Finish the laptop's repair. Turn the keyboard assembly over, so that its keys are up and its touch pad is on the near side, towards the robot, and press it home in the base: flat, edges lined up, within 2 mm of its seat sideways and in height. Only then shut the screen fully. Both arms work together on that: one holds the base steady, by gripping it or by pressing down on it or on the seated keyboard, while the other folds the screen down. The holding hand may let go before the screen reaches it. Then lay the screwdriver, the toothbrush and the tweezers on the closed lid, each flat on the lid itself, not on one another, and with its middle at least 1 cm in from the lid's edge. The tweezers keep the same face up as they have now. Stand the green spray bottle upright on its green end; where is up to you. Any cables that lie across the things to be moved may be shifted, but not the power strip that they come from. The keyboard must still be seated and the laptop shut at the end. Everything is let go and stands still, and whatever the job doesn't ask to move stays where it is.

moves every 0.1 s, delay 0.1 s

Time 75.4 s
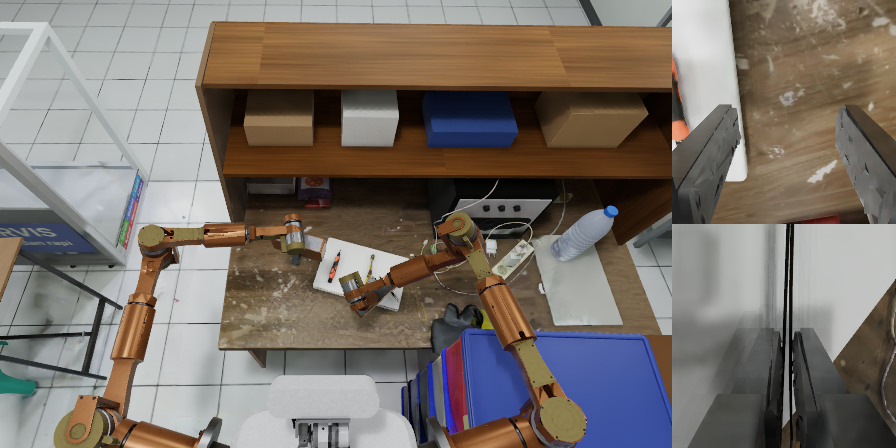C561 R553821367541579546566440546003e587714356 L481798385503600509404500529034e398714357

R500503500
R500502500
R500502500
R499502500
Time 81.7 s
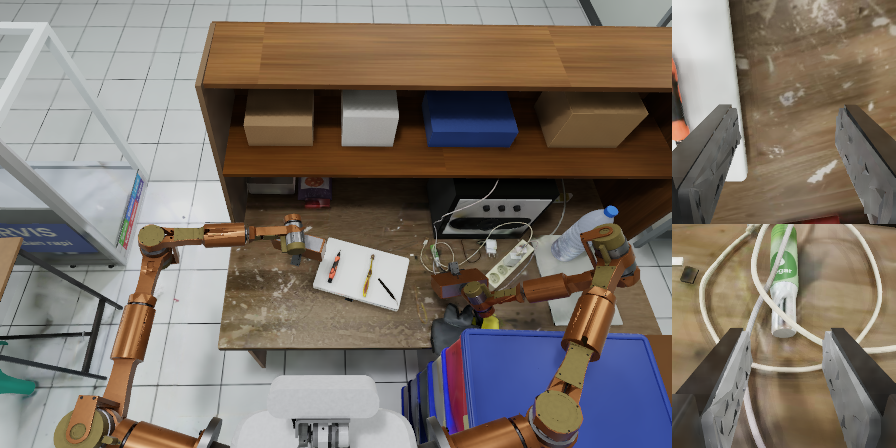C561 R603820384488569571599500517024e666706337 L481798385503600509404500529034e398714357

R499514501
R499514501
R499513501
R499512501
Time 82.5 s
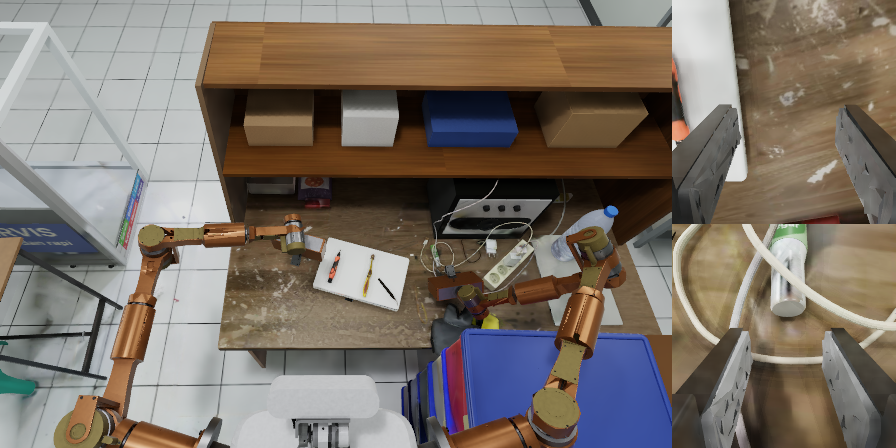C561 R602829386488569571599500517024e663712339 L481798385503600509404500529034e398714357

R499501507e493498505
R499501506e493498505
R498501504
R499501504
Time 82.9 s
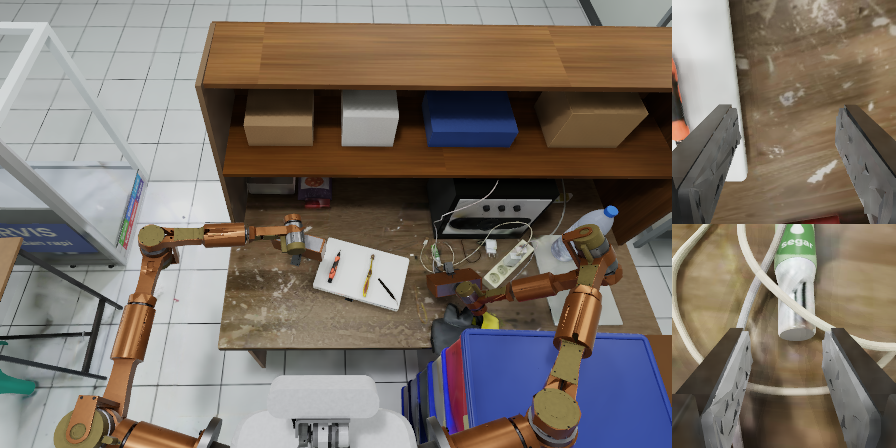C561 R601829389488569571599500517024e661711340 L481798385503600509404500529034e398714357

R500501505
R499501504
R499501504
R499501504
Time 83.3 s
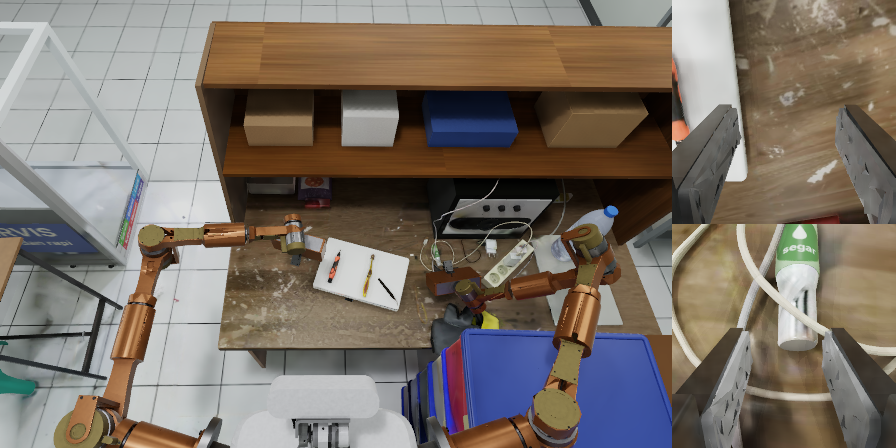C561 R601830390488569571599500516024e661711341 L481798385503600509404500529034e398714357

R500501503
R500501502
R499501502
R499501502
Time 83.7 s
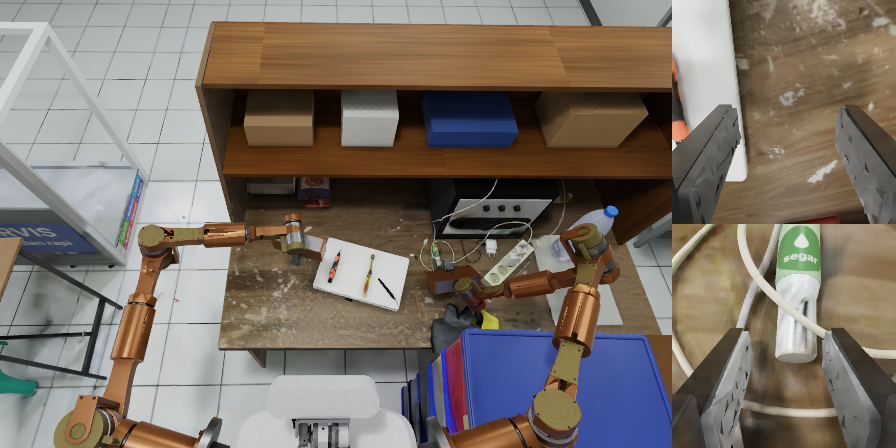C561 R601830392488569571599500516024e660711341 L481798385503600509404500529034e398714357

R500501502
R500501503
R500501502
R500501502
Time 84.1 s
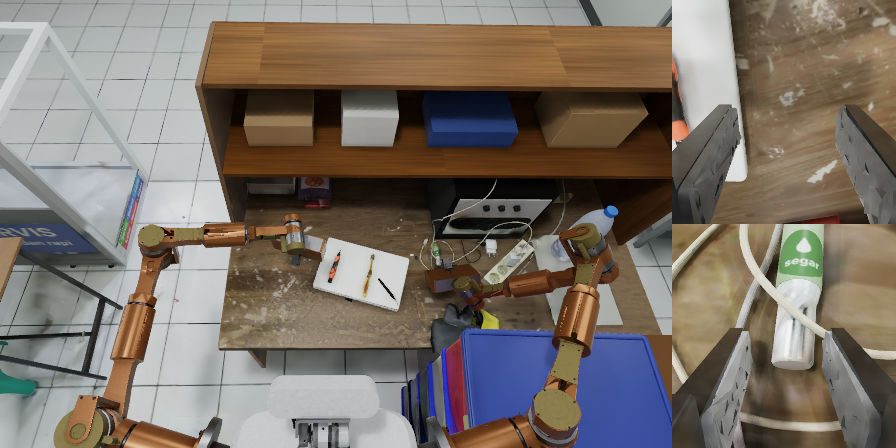C561 R601830393488569571599500516024e660711341 L481798385503600509404500529034e398714357

R499501502
R499501503
R500501502
R500500501500501500489
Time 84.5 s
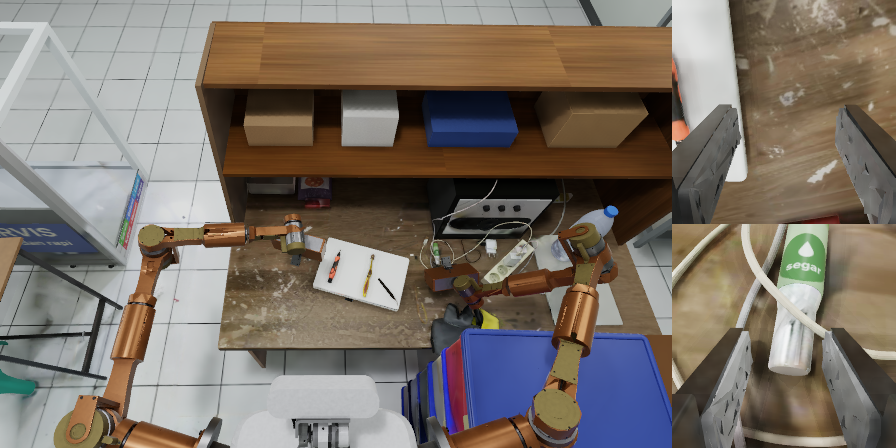C561 R600830394488569572599500516024e659712342 L481798385503600509404500529034e398714357

R500500500500501500489
R500500500500500500491
R500500500500500500493
R500500499500500500494
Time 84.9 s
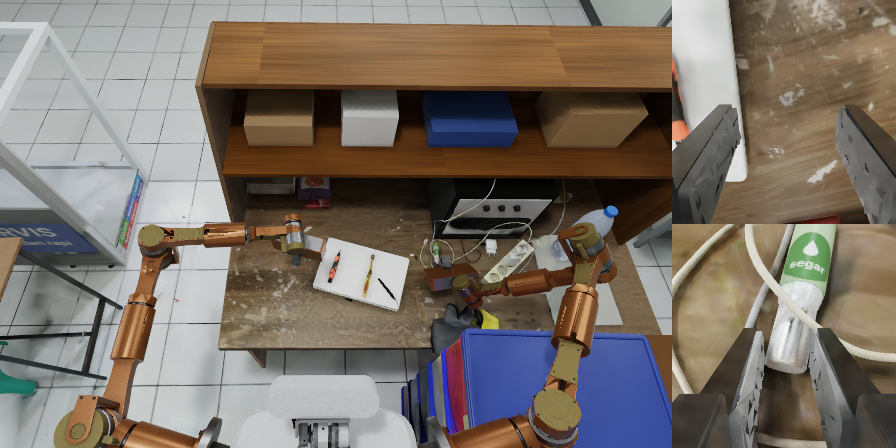C561 R600830394488569572599501516015e659712342 L481798385503600509404500529034e398714357

R500500499500500500494
R501500500499500499494
hold
hold
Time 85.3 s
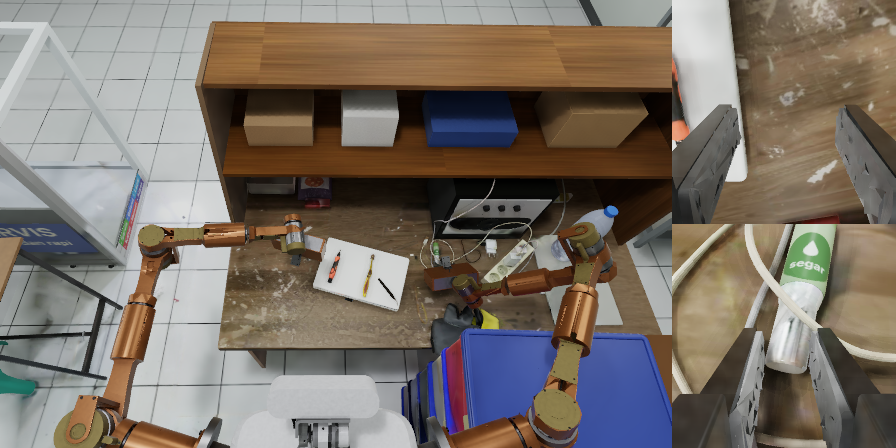C561 R600830394488569571599500516015e659711342 L481798385503600509404500529034e398714357

hold
hold
hold
hold
hold
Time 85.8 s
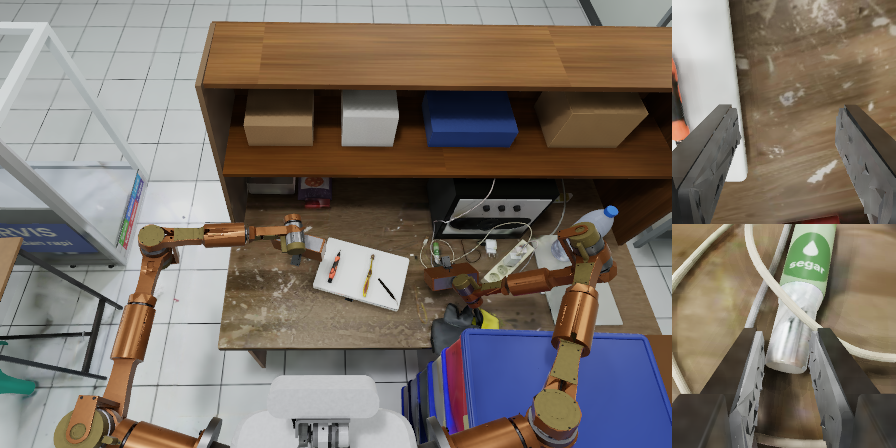C561 R600830394489569571599500516015e659711342 L481798385503600509404500529034e398714357

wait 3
R500500500500504500514
R501500500500508500509
R500499501500507501500
R499500502500505501500
